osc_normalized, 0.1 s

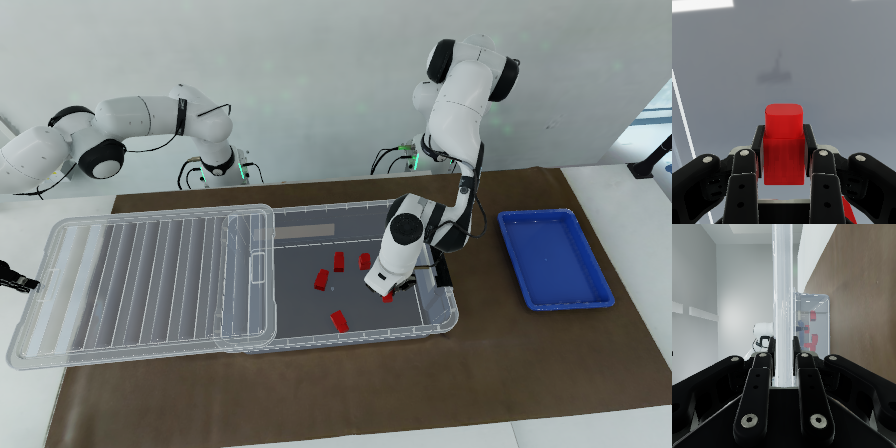R 551 -768 184, 34 94 0, -1 0 -100, 18. L 588 117 39, 0 0 -100, -5 -100 0, 32. Camera 978 -64 1036, -53 5 -84, 9 100 0

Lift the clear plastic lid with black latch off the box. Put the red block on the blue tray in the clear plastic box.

[0.000, 0.000, 0.000, 0.000, 0.000, 0.000, 0.99, 0.000, 0.001, 0.002, 0.000, 0.000, 0.000, 0.88]
